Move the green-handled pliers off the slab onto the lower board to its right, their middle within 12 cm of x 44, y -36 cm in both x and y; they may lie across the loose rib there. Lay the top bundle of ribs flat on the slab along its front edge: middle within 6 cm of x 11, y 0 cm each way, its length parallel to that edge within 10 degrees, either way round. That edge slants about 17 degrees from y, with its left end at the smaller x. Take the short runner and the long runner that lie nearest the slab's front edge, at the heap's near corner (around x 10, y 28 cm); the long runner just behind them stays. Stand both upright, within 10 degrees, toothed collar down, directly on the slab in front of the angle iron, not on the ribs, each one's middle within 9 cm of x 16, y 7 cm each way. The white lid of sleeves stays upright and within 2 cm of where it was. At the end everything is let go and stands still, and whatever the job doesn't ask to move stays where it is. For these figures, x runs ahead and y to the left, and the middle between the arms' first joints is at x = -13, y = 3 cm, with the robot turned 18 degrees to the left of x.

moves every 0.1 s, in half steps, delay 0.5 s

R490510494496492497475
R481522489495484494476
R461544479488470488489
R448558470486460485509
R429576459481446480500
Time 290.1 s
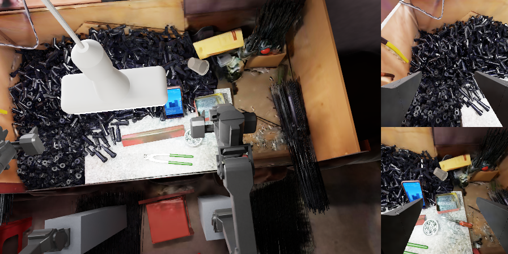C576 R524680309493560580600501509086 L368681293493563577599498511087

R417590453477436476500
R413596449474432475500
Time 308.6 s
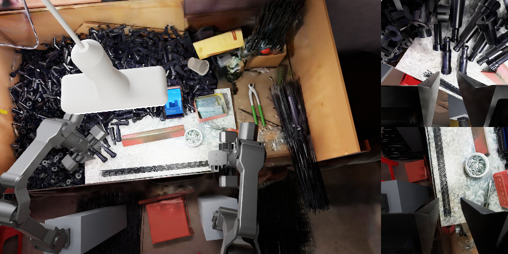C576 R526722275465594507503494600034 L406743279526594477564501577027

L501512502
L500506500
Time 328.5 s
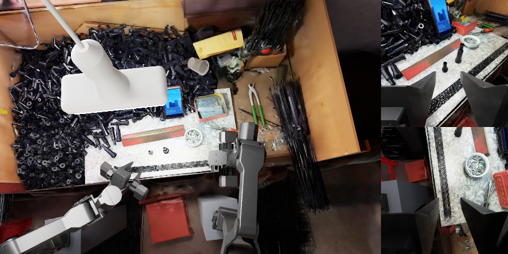C576 R526722275465594507503494600034 L450727271542553574587500451040

hold
hold
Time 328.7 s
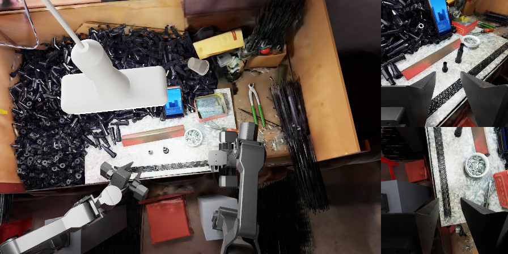C576 R526722275465594507503494600034 L450727271542553573587500451040

done
